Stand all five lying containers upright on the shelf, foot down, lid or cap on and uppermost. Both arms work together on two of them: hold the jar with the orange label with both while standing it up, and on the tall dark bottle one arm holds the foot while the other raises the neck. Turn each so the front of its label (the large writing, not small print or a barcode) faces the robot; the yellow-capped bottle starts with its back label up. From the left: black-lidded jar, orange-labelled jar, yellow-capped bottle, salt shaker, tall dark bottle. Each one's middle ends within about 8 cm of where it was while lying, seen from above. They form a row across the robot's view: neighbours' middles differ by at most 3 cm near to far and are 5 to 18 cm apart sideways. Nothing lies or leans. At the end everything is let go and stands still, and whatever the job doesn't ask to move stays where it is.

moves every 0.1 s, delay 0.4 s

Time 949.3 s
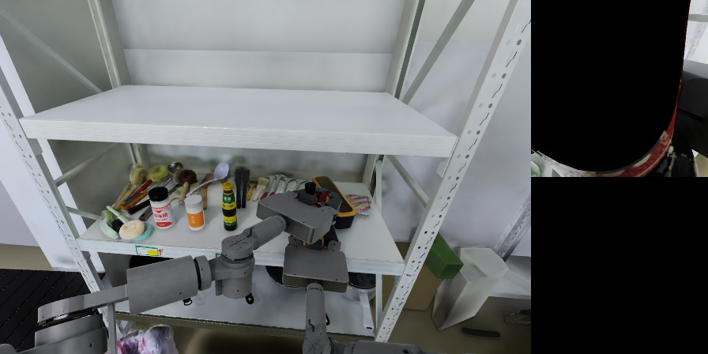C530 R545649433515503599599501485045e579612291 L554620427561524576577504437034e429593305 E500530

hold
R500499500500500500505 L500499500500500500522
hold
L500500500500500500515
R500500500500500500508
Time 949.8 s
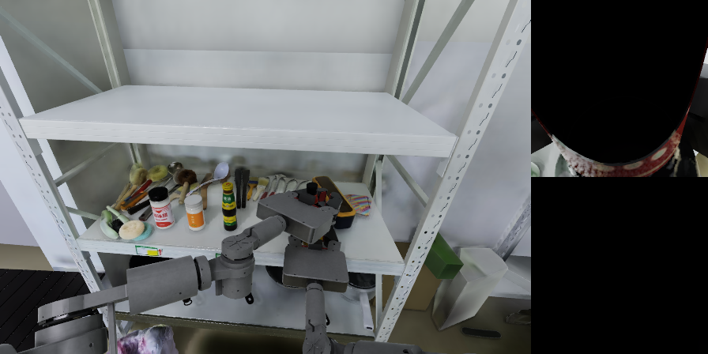C530 R545649433515503599599500485045e579612291 L554620427561524576577504437036e429593305 E500530

L499500500500500500509
hold
R500500500500500500506
L500500500500500500521
R500500500500500500506
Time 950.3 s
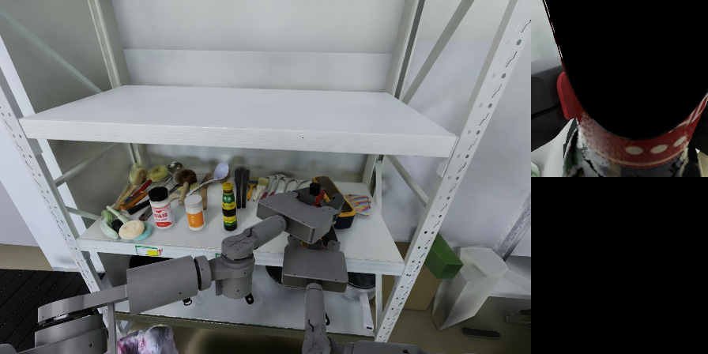C530 R544649433515503599599500485044e579611291 L554620427561524576577504437045e429593305 E500530

L500500500500500500517
hold
R500500500500500500508 L500500500500500500507
L500500500500500500506
hold
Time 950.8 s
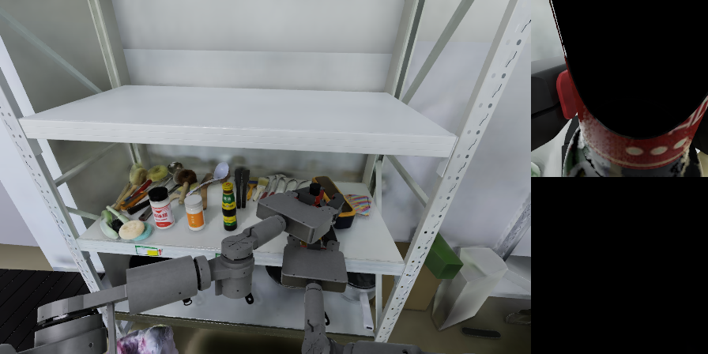C530 R543649433515503599599501485045e579611291 L554620427561524576577504437044e429593305 E500530

L500500500500500501514
hold
R500500499500500500508 L500499501500500500510
hold
hold
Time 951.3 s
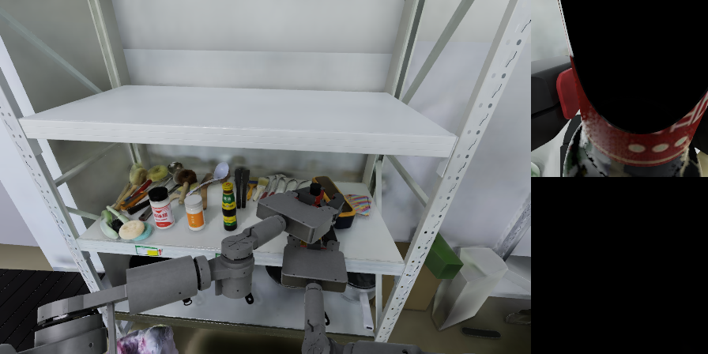C530 R543649433515503599599501485044e579611291 L554620427561524576577504437042e429593305 E500530

L500500499500500500517
hold
R500499500500500500509 L500500501500500500510
hold
hold
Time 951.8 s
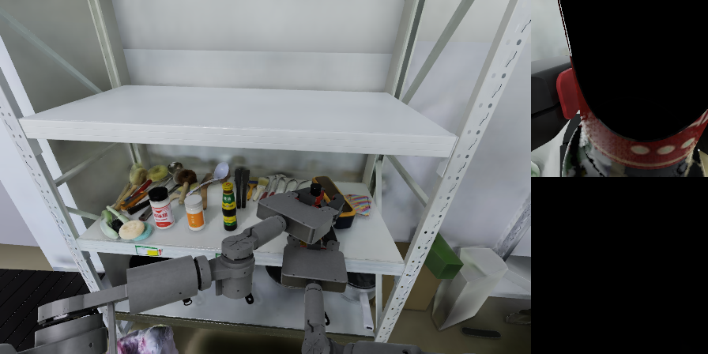C530 R543649432515503599599500485043e579611291 L554620427561524576577504437040e429593305 E500530

L500499499500500500516
hold
R500500500500500500508 L500500500500500500512
R500500500500500500540 L501500499500500500540
R501500500500500500540 L502500498500500500540
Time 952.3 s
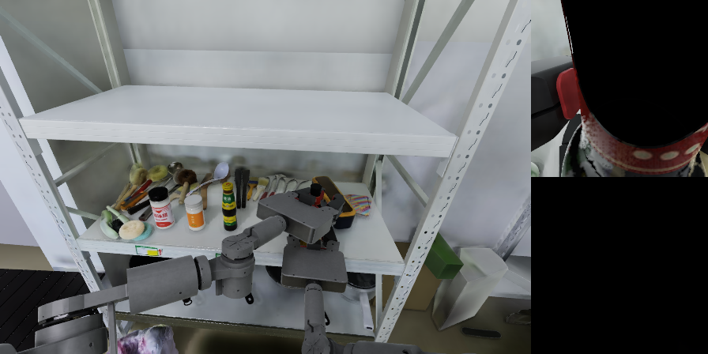C530 R543649432514503599599500486043e579611291 L554620427561524576577504437039e429593305 E500530

R499500500500500500530 L504499497500500500536
R500500500500500500517 L504500497500500500522
R500500500500500500507 L504499497500500500508
L504499497
L503499498
